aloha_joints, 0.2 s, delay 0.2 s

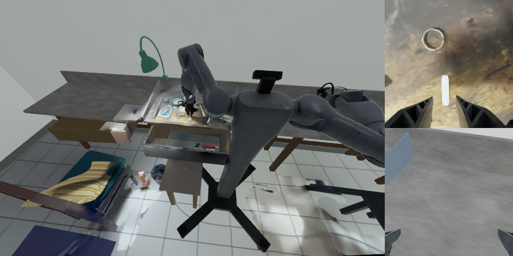R joints 13 35 -12 -119 67 33 32, 350 -408 261, 76 30 -57, 35 -93 -2, 82. L joints 143 59 -80 -97 -118 21 -16, 345 376 35, 0 1 -100, -43 -90 -1, 20. Camera -533 233 810, 69 9 -72, 13 -99 0
[2.500, 1.034, -1.394, -1.699, -2.066, 0.359, -0.280, 0.24, 0.221, 0.606, -0.207, -2.070, 1.164, 0.578, 0.563, 0.99]

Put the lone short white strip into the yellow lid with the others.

[2.577, 1.022, -1.427, -1.662, -2.074, 0.334, -0.255, 0.24, 0.221, 0.606, -0.207, -2.070, 1.164, 0.578, 0.563, 0.99]
